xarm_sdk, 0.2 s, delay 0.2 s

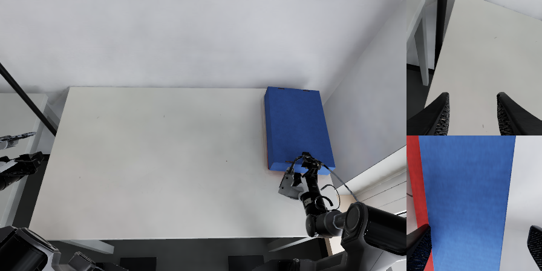R 324 -349 70, 94 -8 -34, 34 -4 94, 89. L 286 460 169, 74 -9 -66, 14 -95 28, 45. Camera -3 1 850, 48 -3 -87, 1 -100 3
right.set_servo_cartesian([323.7, -349.1, 69.7, 110.1, -0.5, 84.8])
right.set_gripper_position(807)
left.set_servo_cartesian([286.3, 460.5, 169.1, 157.0, -44.0, 24.8])
left.set_gripper_position(403)

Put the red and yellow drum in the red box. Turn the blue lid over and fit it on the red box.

right.set_servo_cartesian([286.3, -346.0, 71.6, 112.5, -0.1, 84.5])
right.set_gripper_position(814)
left.set_servo_cartesian([286.3, 460.4, 169.1, 157.0, -44.0, 24.9])
left.set_gripper_position(409)
